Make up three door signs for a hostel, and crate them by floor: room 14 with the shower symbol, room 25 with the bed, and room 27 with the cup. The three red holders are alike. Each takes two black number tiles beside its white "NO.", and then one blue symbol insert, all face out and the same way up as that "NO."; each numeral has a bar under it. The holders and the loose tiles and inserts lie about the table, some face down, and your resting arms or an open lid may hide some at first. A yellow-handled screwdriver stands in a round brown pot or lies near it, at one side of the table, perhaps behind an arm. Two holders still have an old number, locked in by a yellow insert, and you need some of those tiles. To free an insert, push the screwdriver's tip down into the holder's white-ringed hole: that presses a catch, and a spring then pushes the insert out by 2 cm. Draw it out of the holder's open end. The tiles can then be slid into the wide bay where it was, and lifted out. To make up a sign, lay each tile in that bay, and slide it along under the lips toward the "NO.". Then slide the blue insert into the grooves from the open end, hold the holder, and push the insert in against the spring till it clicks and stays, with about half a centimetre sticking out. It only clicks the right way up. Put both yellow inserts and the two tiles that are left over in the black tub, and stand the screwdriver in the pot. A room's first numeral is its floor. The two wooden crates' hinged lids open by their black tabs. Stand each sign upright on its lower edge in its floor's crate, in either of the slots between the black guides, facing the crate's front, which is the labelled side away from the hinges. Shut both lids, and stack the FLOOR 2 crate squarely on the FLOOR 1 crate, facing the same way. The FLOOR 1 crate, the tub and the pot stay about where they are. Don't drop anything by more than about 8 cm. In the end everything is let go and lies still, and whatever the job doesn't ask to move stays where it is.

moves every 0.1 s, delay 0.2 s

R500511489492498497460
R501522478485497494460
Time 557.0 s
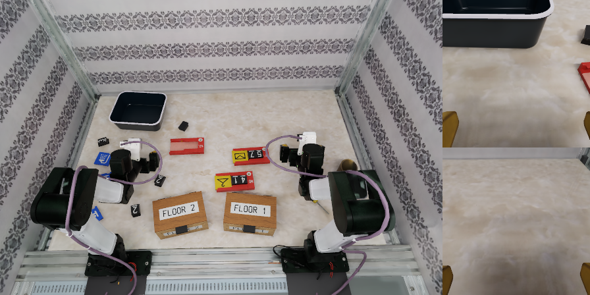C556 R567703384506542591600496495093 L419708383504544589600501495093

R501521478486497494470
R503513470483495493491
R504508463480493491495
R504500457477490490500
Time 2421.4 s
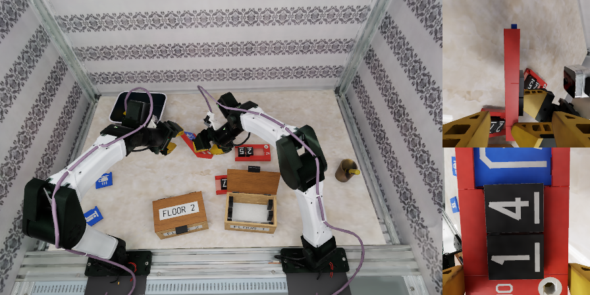C556 R478695372429568483561572532070 L460681376553572545554430548044

L500504498
L499504498
L499503499
L498503499
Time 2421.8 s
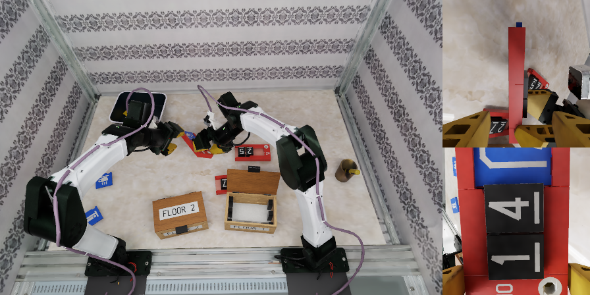C556 R478695372429568483561572532070 L460681376553572544554431548044

L499503499
L499503499
L499503499
L499503499
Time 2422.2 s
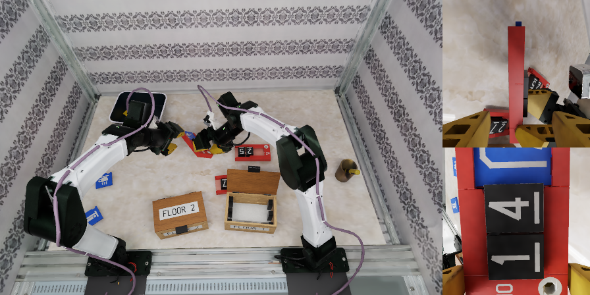C556 R478695372429568483561572532070 L460681376553572544555431547044

L499502499
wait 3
L505503506502499499500
L510505511505499498500
L514510512505499498500
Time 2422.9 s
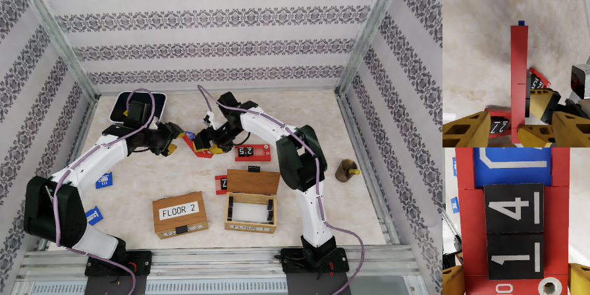C556 R478695372429568483561572532070 L460682376553572544555431547044

L514510511504499497500
L512507511503498497500
L510504510502498497500
L507500508502498498500
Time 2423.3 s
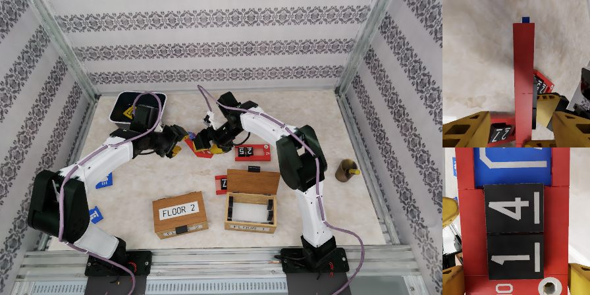C556 R478695372429568483561572532070 L464688378554572544556430545044

L506500506
L506502505500498498500
L506504504
L506506504
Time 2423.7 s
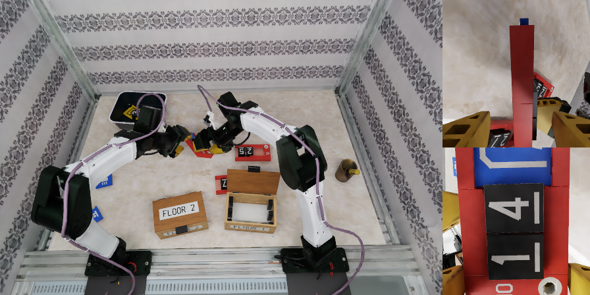C556 R478695372429568483561572532070 L465689379554571545556430544044

L506504503499498499500
L505501504
L503499504
L502496504
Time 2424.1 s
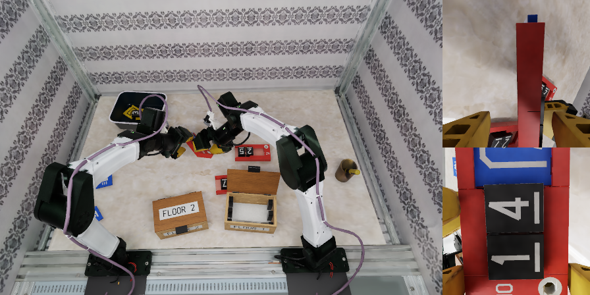C556 R478695372429568483561572532070 L467692379554572543556431545044

L502495504
L502495504
L502495504
L502495503
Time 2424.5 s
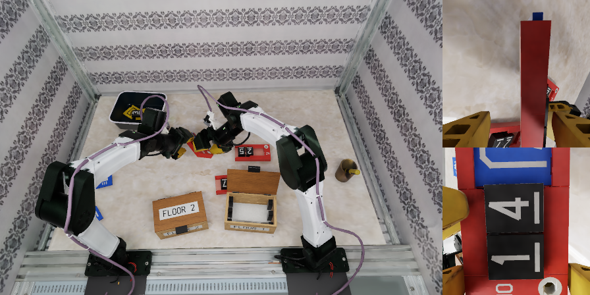C556 R478695372429568483561572532070 L467692379554572544556431545044

L502495503
L502496502
L501496502
L501496502
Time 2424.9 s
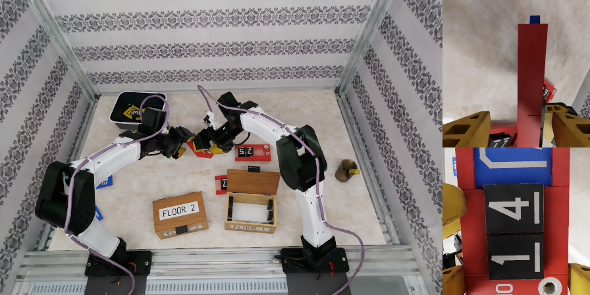C556 R478695372429568483561572532070 L467692380554572544555430546044

L501497502
L501497502
L501497502
L501497502
L501497501
L501497501
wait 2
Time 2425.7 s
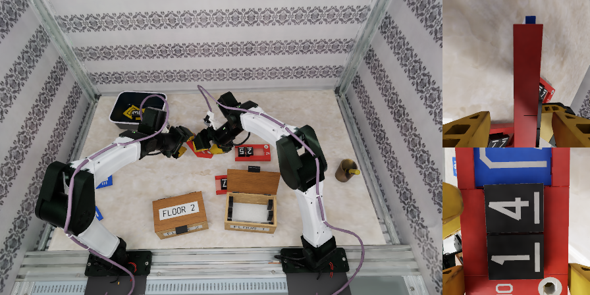C556 R478695372429568483561572532070 L467691380554571545554430546044

hold
hold
hold
L499501500500500500464
L499501500500500500464
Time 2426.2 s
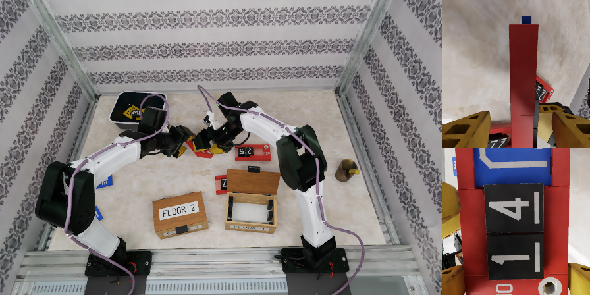C556 R478695372429568483561572532070 L467691380554571545554430546044

L500501500500500500481
L499501500500500500493
L499501499500500500493
L499501499500500500493
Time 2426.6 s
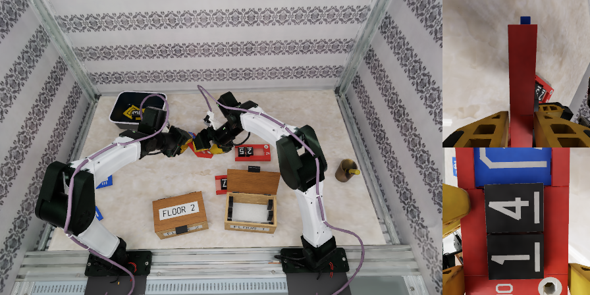C556 R478695372429568483561572532070 L467691380554571545554430546016

hold
hold
R500500500500500500522
R500501500500500500522
R500501500500500500515
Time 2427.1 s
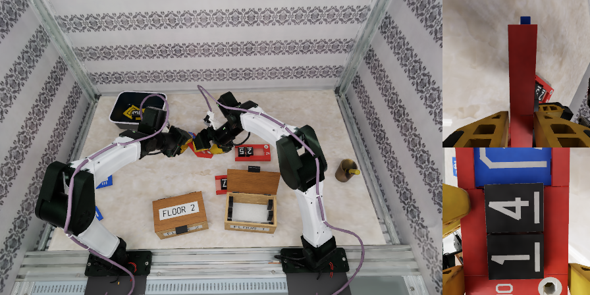C556 R478695372429568483561572532075 L467691380554571545554430546016

R500502499
R500502499
R500502499
R509498497498499499500
R518494495496498498500
R525486496497498498500
